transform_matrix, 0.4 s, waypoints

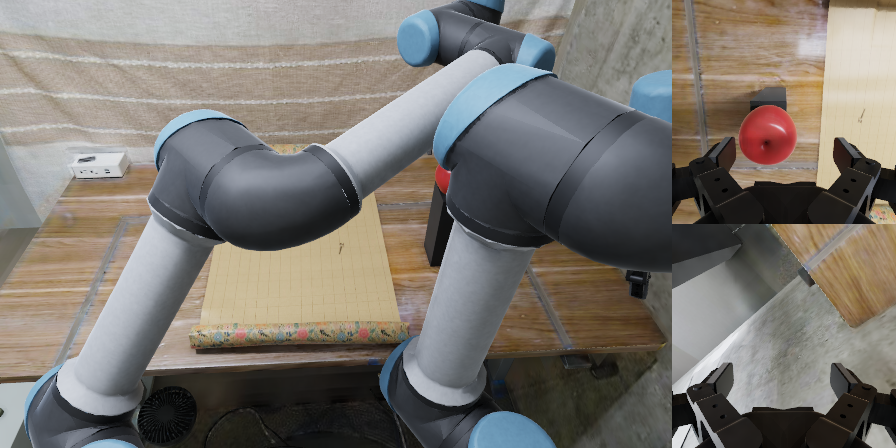R 226 -517 297, -21 -23 -95, 73 -68 1, 85. L 554 -299 325, 0 -1 -100, 0 100 -1, 85. Camera -203 -12 817, 74 -5 -67, -7 -100 0
right matrix: 0.652 0.729 -0.208 0.226 0.692 -0.685 -0.230 -0.517 -0.310 0.006 -0.951 0.297; gripper: 0.085
left matrix: -1.000 0.001 0.000 0.554 0.001 1.000 -0.005 -0.299 0.000 -0.005 -1.000 0.325; gripper: 0.085

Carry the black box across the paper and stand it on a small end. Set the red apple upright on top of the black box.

right matrix: 0.654 0.728 -0.209 0.226 0.690 -0.686 -0.230 -0.517 -0.310 0.006 -0.951 0.297
left matrix: -1.000 0.002 0.000 0.535 0.002 1.000 -0.005 -0.280 0.000 -0.005 -1.000 0.346
